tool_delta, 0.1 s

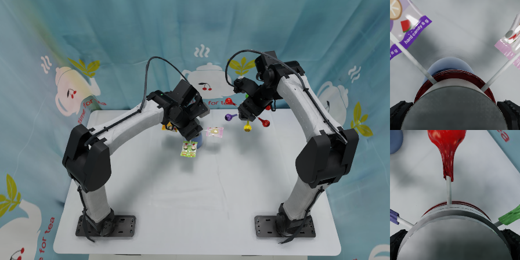R 187 685 475, -24 96 16, 66 4 75, 65. L -19 740 437, 34 92 20, 55 -2 -84, 65. Camera 874, -1 87 50, 100 1 0

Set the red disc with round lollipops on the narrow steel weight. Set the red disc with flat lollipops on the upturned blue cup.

R512505492497505499459 L506496503502503500459
